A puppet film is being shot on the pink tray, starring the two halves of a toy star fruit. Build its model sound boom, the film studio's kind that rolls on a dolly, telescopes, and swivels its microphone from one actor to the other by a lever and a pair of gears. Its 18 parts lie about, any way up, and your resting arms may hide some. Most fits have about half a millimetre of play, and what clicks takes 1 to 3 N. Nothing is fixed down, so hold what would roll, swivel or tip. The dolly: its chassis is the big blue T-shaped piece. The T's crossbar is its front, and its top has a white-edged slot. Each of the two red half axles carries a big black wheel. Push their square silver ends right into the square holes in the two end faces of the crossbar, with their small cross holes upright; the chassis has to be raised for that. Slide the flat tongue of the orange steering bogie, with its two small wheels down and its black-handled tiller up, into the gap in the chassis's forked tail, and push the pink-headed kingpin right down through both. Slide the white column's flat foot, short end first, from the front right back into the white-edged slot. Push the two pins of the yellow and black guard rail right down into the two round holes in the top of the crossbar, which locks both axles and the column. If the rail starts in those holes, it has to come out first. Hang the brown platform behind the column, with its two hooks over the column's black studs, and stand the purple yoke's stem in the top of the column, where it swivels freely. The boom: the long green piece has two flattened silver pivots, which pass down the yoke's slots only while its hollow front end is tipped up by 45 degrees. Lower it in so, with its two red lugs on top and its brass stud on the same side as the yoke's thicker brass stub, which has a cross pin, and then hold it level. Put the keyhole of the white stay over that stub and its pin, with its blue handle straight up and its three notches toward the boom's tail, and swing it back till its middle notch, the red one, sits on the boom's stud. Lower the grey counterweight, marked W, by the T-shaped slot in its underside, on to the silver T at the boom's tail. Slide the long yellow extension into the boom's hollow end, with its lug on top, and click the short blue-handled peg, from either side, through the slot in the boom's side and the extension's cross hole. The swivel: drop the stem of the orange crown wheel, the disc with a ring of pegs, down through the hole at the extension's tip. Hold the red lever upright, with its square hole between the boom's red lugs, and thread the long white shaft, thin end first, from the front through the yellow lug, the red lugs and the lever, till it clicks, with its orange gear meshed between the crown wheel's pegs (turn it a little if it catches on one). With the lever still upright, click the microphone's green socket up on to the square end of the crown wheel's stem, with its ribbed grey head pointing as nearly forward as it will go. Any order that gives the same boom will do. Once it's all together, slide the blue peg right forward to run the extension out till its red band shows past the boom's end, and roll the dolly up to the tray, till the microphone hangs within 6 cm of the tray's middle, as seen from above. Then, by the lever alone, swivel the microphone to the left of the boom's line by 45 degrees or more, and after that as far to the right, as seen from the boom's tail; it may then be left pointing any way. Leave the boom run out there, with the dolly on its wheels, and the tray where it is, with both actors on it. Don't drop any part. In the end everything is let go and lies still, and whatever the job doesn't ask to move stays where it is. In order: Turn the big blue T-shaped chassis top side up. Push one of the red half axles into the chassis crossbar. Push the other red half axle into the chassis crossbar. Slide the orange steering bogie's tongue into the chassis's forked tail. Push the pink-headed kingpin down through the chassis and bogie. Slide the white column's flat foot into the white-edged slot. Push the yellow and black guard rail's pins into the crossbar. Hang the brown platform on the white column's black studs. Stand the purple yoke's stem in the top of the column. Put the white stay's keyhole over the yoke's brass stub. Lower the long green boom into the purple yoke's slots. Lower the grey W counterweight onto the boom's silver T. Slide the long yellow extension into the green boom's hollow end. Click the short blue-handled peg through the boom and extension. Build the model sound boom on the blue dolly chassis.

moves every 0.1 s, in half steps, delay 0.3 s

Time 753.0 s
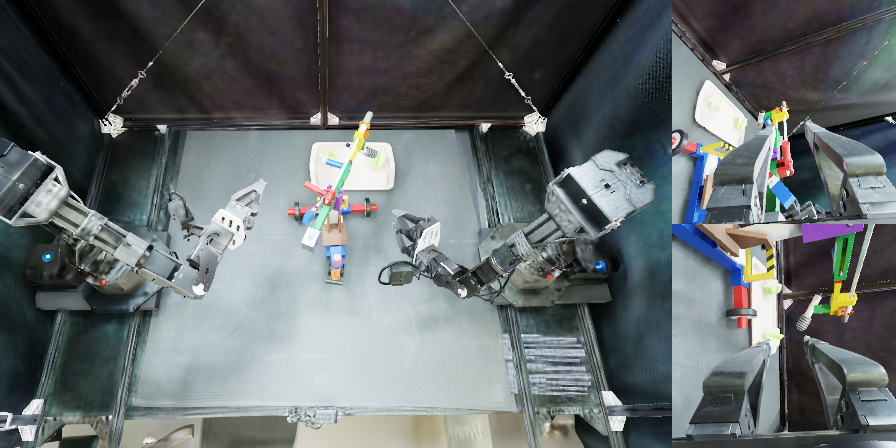C566 R531713354441524577500405530029 L463680353538507592528404496029

done
